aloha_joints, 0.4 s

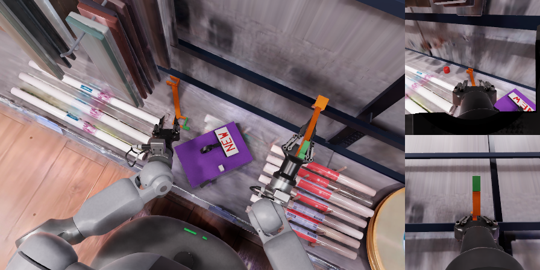R joints -39 54 -26 98 23 20 53, 604 -150 392, 96 0 30, 0 -100 1, 14. L joints 66 -66 -6 -103 -47 13 -55, 503 274 138, 77 33 -54, 43 -90 6, 38. Camera 181 -19 1291, 26 13 -96, 45 -89 0
[1.158, -1.159, -0.096, -1.795, -0.817, 0.221, -0.955, 0.40, -0.679, 0.939, -0.462, 1.705, 0.405, 0.345, 0.920, 0.14]

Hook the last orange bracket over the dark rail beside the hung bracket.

[0.904, -1.328, -0.137, -1.392, -0.877, 0.265, -0.958, 0.39, -0.679, 0.939, -0.462, 1.705, 0.404, 0.345, 0.921, 0.00]
